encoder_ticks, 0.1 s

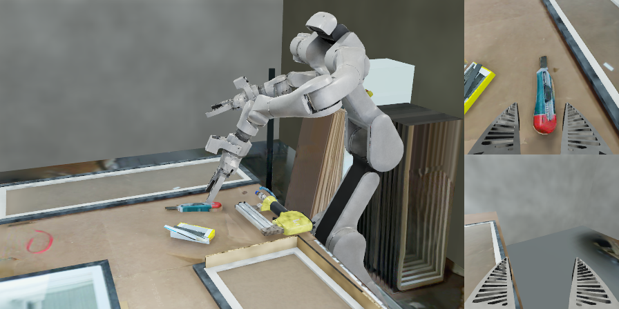R joints -130 1 32 -164 39 -17 -19, 286 -481 208, 81 -45 -38, -48 -88 0, 119. L joints -37 53 113 -130 -125 13 61, 478 66 61, 45 -14 -88, -30 -95 0, 87. Camera 998 1674 828, -33 -88 -34, -94 35 0
571,2062,2416,185,2492,1852,1828,119,1630,2655,3335,569,621,2201,2741,87

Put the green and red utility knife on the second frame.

571,2061,2416,185,2492,1852,1828,119,1596,2624,3365,588,608,2179,2727,87
